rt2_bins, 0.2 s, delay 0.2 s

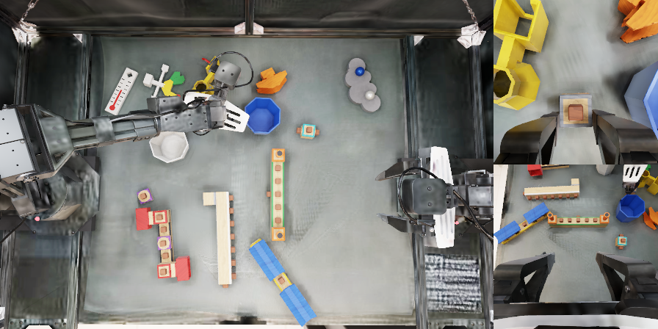R -6 -235 273, -1 57 -82, 100 0 -2, 55. L 209 66 30, 33 -14 -93, -36 -93 2, 31. Camera -8 10 864, 10 -1 -100, 1 -100 1

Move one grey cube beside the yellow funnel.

0 128 128 128 128 128 128 23 128 128 128 128 128 128 183
